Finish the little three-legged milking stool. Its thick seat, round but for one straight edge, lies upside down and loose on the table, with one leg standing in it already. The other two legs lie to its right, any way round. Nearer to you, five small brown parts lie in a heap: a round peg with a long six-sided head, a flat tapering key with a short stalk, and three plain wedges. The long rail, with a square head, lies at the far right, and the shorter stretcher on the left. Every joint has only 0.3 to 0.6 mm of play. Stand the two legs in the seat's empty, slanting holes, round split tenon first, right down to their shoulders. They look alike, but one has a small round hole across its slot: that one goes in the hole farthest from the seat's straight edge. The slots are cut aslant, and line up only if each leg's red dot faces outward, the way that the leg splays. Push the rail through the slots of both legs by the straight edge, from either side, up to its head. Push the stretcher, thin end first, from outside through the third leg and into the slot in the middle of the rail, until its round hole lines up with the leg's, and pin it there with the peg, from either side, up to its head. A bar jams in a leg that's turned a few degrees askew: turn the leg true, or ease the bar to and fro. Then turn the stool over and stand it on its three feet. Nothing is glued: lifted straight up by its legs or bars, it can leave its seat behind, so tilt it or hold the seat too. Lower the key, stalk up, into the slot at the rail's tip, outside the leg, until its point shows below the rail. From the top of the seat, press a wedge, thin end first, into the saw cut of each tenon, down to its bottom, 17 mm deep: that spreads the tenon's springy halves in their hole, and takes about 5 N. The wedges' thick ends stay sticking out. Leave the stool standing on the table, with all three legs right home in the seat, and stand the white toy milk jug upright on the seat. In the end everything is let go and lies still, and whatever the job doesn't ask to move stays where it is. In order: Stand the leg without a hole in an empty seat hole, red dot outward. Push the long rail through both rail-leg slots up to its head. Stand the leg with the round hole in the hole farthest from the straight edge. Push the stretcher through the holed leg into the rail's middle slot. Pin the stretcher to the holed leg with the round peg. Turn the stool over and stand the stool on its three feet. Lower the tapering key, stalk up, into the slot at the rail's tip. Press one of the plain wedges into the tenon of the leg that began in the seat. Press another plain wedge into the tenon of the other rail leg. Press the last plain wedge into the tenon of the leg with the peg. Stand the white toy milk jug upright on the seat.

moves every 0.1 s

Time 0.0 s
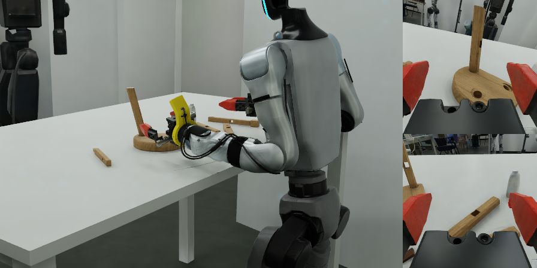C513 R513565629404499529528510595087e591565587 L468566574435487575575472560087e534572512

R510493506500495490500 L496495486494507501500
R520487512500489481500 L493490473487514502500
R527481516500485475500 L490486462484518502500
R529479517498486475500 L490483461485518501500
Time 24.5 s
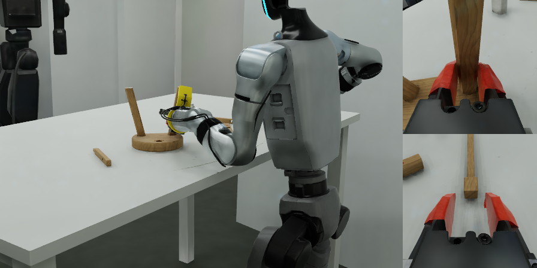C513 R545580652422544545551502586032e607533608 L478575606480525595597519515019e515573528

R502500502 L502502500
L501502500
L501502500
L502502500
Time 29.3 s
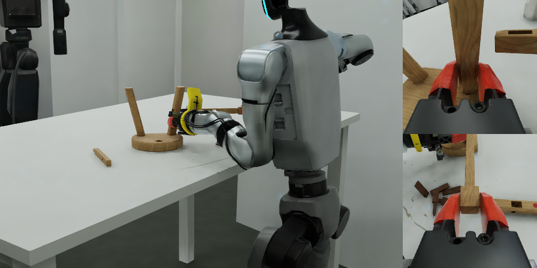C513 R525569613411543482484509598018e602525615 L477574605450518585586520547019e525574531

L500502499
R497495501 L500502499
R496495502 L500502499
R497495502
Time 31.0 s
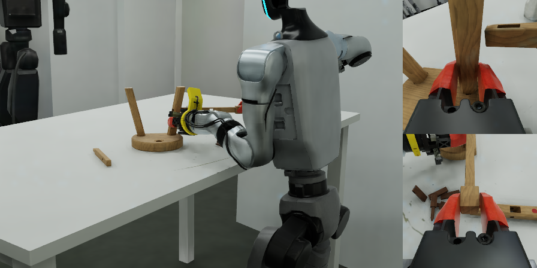C513 R522568613411542482484508598018e601526616 L477574605450518584586520547019e525574531

R497503497
R498503496
R497502496 L500502499
R498502497
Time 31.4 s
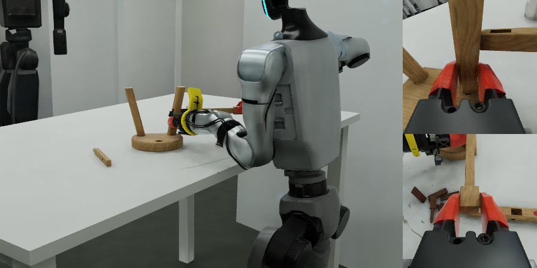C513 R521569613411543482484508598018e600527616 L477574605449519584586520547019e525574531

R499502497
R500501498
R500501498
hold
hold
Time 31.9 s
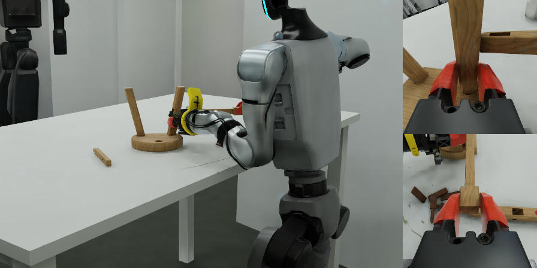C513 R521569612411543482484508598018e600527617 L477574605449519584586520548019e525574531

hold
hold
R501498497
R502496496500499501490
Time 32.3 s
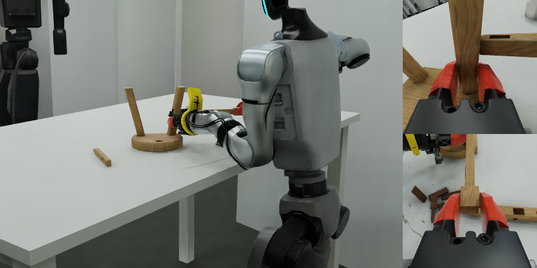C513 R521569612412544482484508598018e600527616 L477574605449519584586520548019e525574531

R502494495
R501493496
R499494496 L501502500499505499490
R498495496 L501502500498510498490
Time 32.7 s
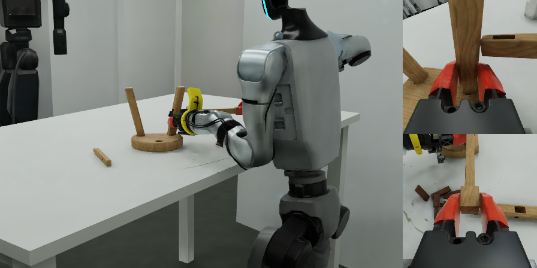C513 R522568611412544483485507599018e600526616 L477575605451519585587521545019e524574530

R497496496 L502502501497514497490
R497497496 L502502501497514497490
R497499496 L502502501497514497490
R496499496 L502502501498514497490
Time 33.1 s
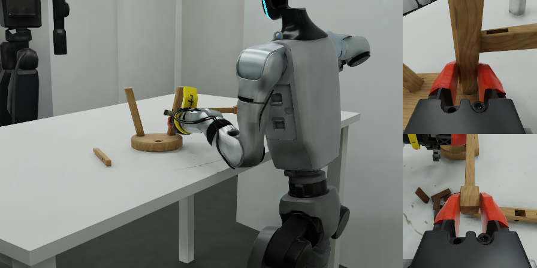C513 R521568611411543483484506599018e600526616 L477575606465523591593521530019e518573528

R496499497 L502501501498515497490
R496499497 L503502501497515497490
R496500498 L503502501498511497490
R496501498 L502502501499505497490
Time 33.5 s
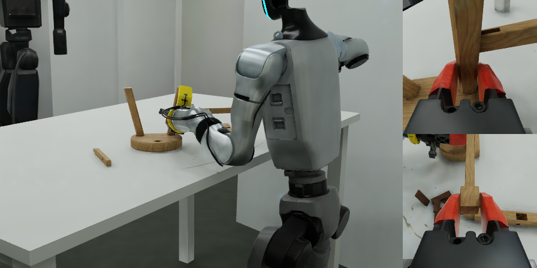C513 R519568610411543482484506598018e599528617 L477575606478526594596521517019e513572527

R497501499 L501501500500502498490
hold
L502501501
L502501501
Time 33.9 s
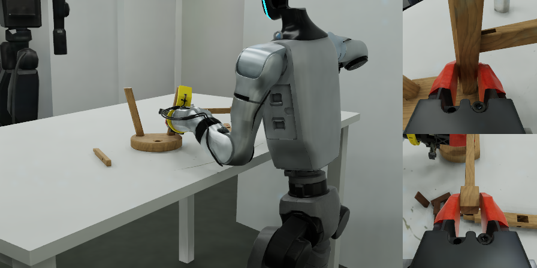C513 R519568610411543482483507598018e599529617 L477575606478526594597520517019e513572527

L502501501
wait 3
R499501497499501500490 L501501500500501499514
R497501495499502501490
R496501493499504501490 L500499500
R495501494500505500490 L499487504504500503492
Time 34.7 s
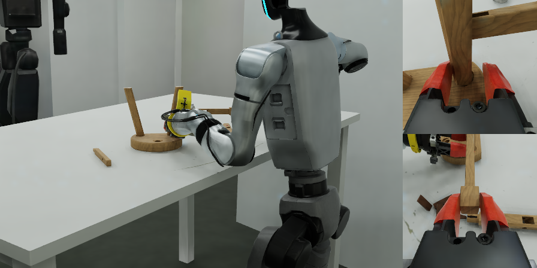C513 R518568608410541484486509599018e599531617 L478578605479530593597518516031e514572527

R494501495 L499488504504500503491
R493501497 L499489503504500503494
R493501499 L500490503503501503500
R493501499 L500491503503501502500
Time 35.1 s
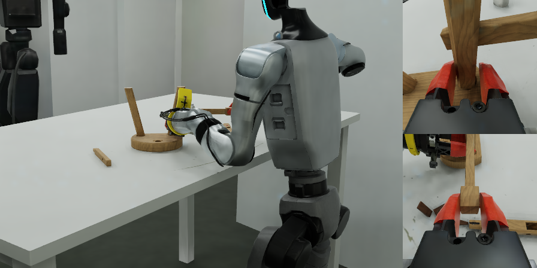C513 R515568607410541485487508599018e597533618 L478576605479528594597519516024e514572527

R493501499 L500494502
R493501499 L500498501
R493502499
R493502500
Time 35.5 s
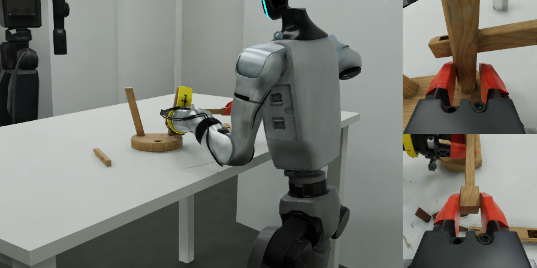C513 R512568607410541485487507599018e595536618 L478575606479527594597520516024e513572527

R493502500
R493501500
R493501500
R494501500
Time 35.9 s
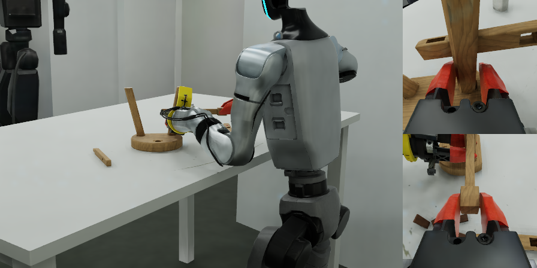C513 R510568607410541485487507599018e593538619 L478575606479527594597520516024e513572527

R493502500
R493502500
R493502500
R493501501
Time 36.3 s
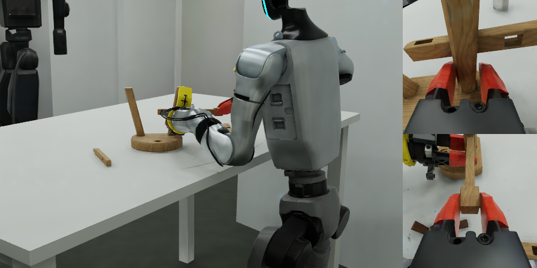C513 R507568606410541485487507599018e591540620 L478575606479527594597520516024e513572527

R492501501
R493501501
R493502500
R493502500
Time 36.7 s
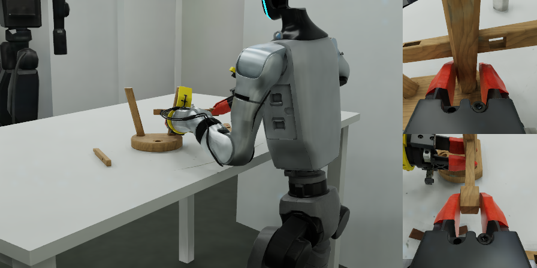C513 R504568606410541485487508599018e588542621 L478575606479527594597520516024e513572527

R493501501
R493502501
R492501501
R493502500
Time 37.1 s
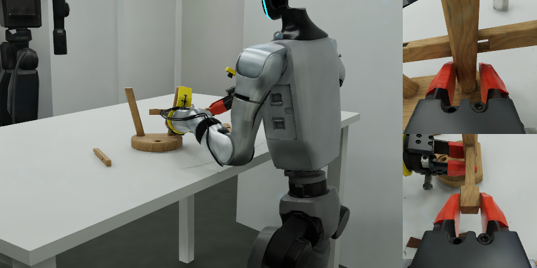C513 R501568606410541485487508599018e585544621 L478575606479527594597520516024e513572527

R493502501
R493501501
R493502501
R496502501
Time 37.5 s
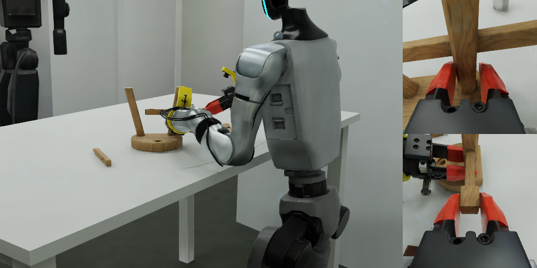C513 R499568605410541485487508599018e583545622 L478575606479527594597520516024e513572527

R498502501
hold
hold
hold
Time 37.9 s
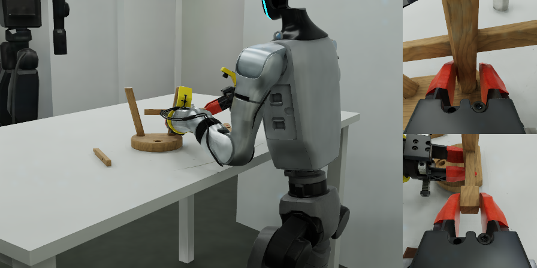C513 R499568605410541485487508599018e582545622 L478575606479527594597520516024e513572527

L500500500500500500512
L500500500500500500512
L500500500500500500507
hold
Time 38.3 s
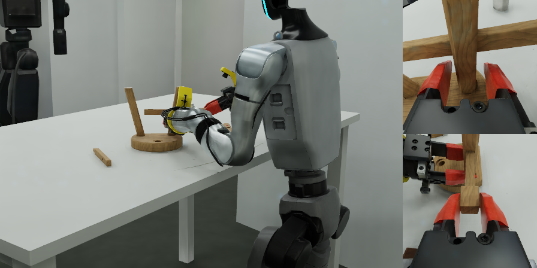C513 R498568605410541485487508599018e582545622 L478575606479527594597520516035e513572527

hold
hold
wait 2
L502497493
L503496486
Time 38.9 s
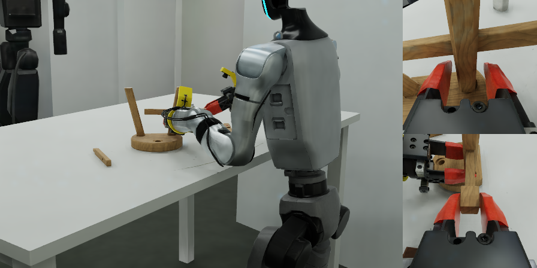C513 R499569605410542485487508599018e582545622 L478575605479527594597520516035e514572526

L505494481
L504493479
L489488478502501490500
L473485476503501481500
